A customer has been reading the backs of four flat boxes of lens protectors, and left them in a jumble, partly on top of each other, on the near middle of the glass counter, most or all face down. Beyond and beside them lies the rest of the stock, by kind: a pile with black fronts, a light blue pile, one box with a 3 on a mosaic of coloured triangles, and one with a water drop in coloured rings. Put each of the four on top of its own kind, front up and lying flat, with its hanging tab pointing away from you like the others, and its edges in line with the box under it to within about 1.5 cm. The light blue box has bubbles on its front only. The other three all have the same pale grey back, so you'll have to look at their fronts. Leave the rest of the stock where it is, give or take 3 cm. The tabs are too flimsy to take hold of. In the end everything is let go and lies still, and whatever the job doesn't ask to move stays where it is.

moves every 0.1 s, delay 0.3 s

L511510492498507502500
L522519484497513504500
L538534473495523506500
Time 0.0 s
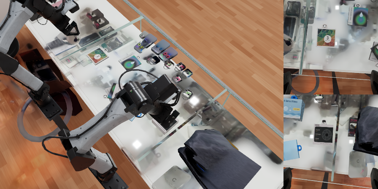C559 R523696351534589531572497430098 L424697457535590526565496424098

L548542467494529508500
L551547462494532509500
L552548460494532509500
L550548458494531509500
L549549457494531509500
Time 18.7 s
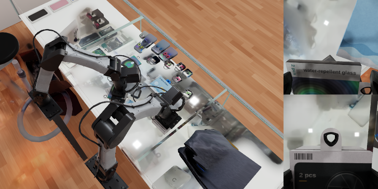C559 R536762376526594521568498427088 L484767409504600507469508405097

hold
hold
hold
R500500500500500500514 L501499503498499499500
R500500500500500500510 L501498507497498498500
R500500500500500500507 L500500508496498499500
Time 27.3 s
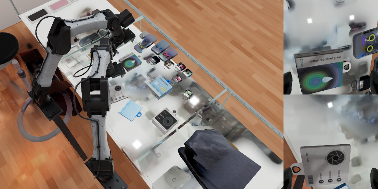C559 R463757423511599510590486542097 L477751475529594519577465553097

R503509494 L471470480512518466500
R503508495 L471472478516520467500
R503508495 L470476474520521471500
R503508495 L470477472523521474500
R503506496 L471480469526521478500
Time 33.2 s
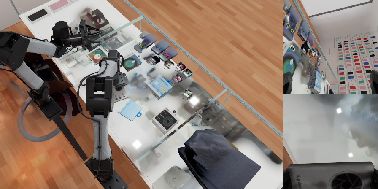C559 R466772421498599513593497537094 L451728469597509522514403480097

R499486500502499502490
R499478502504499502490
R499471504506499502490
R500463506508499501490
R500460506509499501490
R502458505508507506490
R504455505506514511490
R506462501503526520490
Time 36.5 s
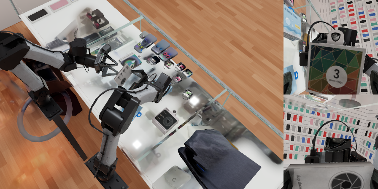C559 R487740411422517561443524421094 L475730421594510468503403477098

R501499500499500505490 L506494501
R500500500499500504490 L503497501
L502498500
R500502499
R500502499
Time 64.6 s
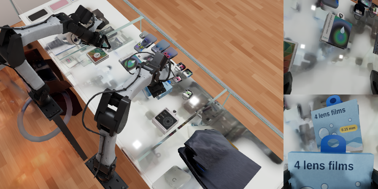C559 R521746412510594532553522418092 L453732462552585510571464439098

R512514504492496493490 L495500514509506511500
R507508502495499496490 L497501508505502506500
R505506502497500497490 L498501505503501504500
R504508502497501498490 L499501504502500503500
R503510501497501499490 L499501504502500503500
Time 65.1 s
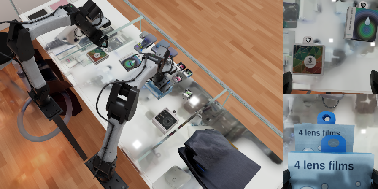C559 R528754417520597515567498426092 L451731469530594518565493424098

R502509501 L500501503
R501506500
hold
hold
hold
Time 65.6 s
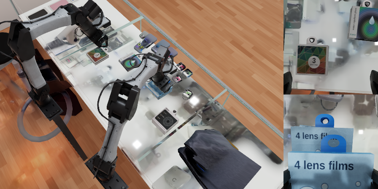C559 R529756417522597513568495426092 L451731470528594519565497424098

hold
hold
R503502509503501498490
R507504518507501497490
R509506522508501496490
R507508519506501497490
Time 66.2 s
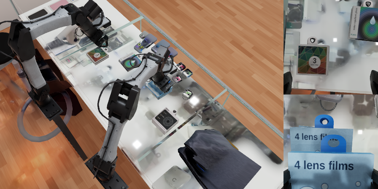C559 R529756417523597513567494426092 L451731470527594520565498424098

R504511512503500498490
R503512508
R502511503500500500490
R501512500
R501510499
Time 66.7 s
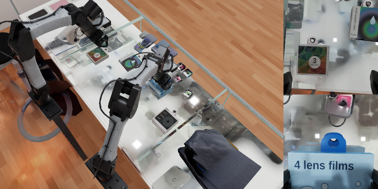C559 R531759424526594520567497426092 L451731470527594520565498424098

R501506500
R500504499500501500514
R500502499500501500507
R500503499500501501505
R500503499
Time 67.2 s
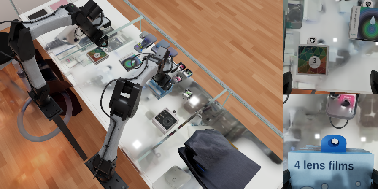C559 R532761424526594520567497426092 L451731470527594520565498424098

R501497500501500500500
R501492501502500499500
R501483501504500498500
R502474502505500498500
R502466502507500497500
R502457503509500496500
R502448497508500496500
R502443489506499498500
R499443471504499498500
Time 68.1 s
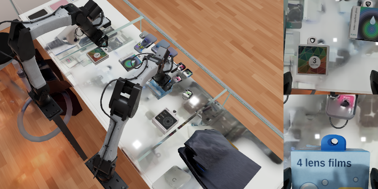C559 R532760425527594520567497426097 L451731470527594520565498424098

R497444458504498498500
R496449443503497498500
R495458436501497498500
R492469432500496499500
R489475430500496500500
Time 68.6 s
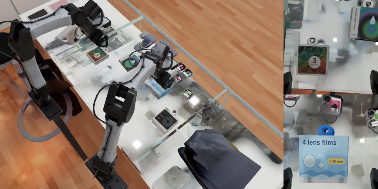C559 R530744416529593522567497426097 L451731470527594520565498424098

R489480440500496500500
R490484452501496500500
R492491472501496501500
R493498484500497502500
R494500492501497501500
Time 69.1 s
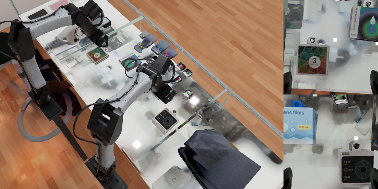C559 R528733391531593522567495426097 L451731470527594520565498424098

R494500492
R495499493
R496496494
R497496496
R499497497
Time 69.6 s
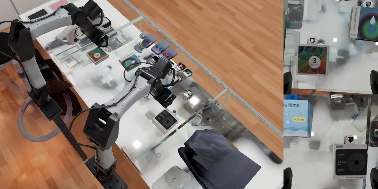C559 R527732387530593521568495427097 L451731470527594520565498424098

hold
hold
hold
hold
hold
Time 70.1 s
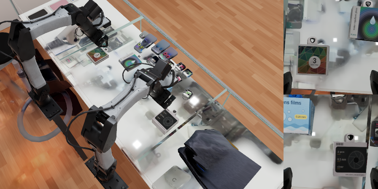C559 R526731385529593523569496428097 L451731470527594520565498424098

hold
hold
hold
hold
hold
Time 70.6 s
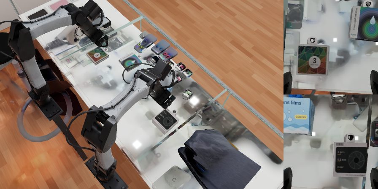C559 R526731385529593523569496428097 L451731470527594520565498424098

hold
hold
hold
hold
hold
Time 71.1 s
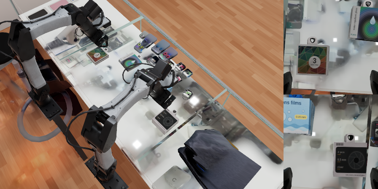C559 R526731385529593524569496428097 L451731470527594520565498424098

done
